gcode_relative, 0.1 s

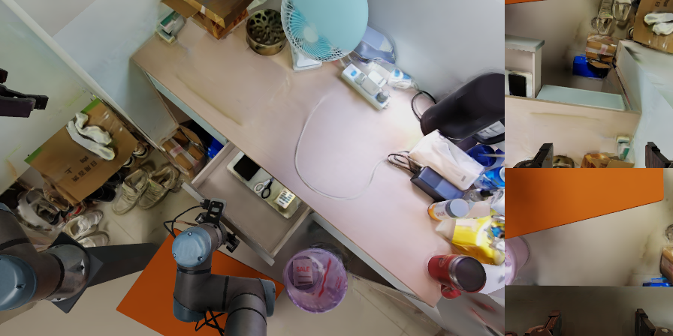R 351 -4 -36, 20 -2 -98, 12 99 0, 72. L 374 375 426, 46 1 -89, -2 100 0, 88. Camera 384 -91 874, 19 13 -97, 55 -84 0

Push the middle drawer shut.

T1 G91 G1 X6.1 Y-0.8 Z0.0 A-0.1 B-0.5 C0.2 S71.6
